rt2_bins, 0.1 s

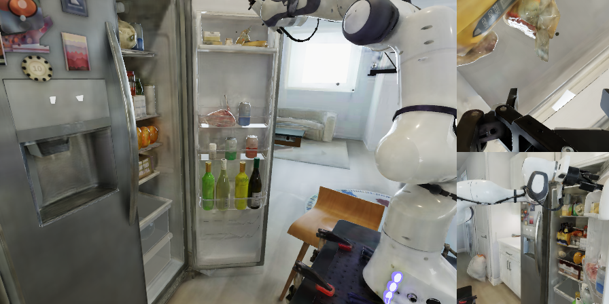R 711 -453 1608, 83 -52 -18, 51 59 63, 87. Camera 71 630 1334, 56 -78 -30, -81 -59 3

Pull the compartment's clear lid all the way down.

0 130 127 128 128 128 128 1
